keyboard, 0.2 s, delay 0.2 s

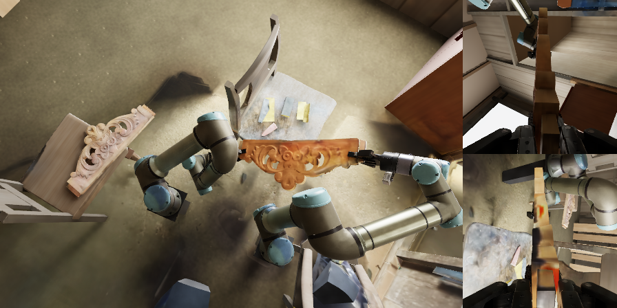R 499 1157 260, -78 55 31, -51 -84 20, 23. L 72 1440 340, 85 -52 6, 52 83 -20, 24. Camera 1529, 0 97 22, 100 0 0

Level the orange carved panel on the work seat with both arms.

R> d3 f9 w2 j1 x23 L> a2 f2 j1 x24
